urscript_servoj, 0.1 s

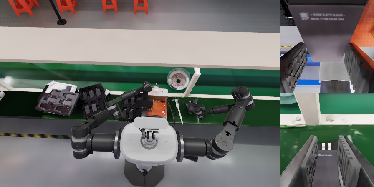R joints -8 54 -46 -106 -1 61 126, 521 -461 88, 79 -2 -61, -2 -100 1, 21. L joints -132 -107 153 -68 -61 113 -73, 374 28 138, -53 2 -85, -3 -100 0, 41. Camera -175 31 1445, 49 3 -87, 5 -100 -1
servoj([-0.1337, 0.9359, -0.7992, -1.8469, -0.0145, 1.0624, 2.2015]) # right
rq_move(189) # right
servoj([-2.3000, -1.8595, 2.6671, -1.1846, -1.0717, 1.9673, -1.2757]) # left
rq_move(124) # left

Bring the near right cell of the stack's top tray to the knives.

rq_move(191) # right
servoj([-2.3004, -1.8592, 2.6676, -1.1830, -1.0720, 1.9660, -1.2762]) # left
rq_move(166) # left
